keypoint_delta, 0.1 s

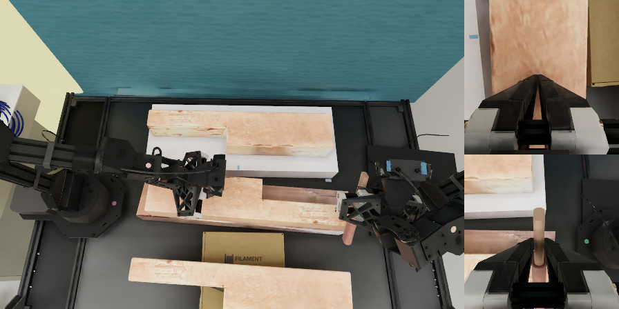R 279 641 162, 5 76 65, 100 -1 -7, 11. L -53 754 183, 49 87 -4, -7 -1 -100, 0. Camera 915, 0 94 35, 100 0 0

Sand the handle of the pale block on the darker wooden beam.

R512505505510495503489496504 L498509500493504501493504501
